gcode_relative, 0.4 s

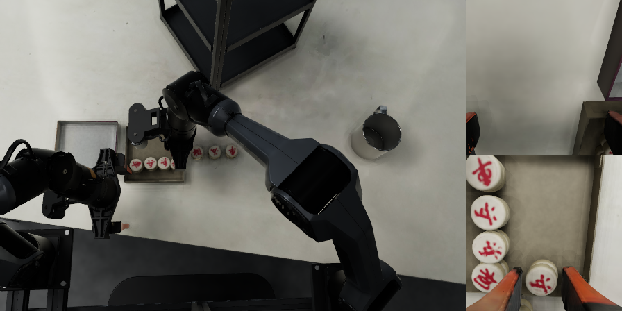R 258 72 29, -5 12 -99, 99 16 -3, 35. L 126 157 29, 6 -31 -95, 99 12 2, 100. Camera -2 0 858, 28 -6 -96, 11 -99 9

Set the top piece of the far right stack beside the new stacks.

T1 G91 G1 X0.3 Y-0.2 Z-0.3 A0.0 B0.0 C0.0 S34.8
T2 G91 G1 X-0.2 Y0.0 Z0.0
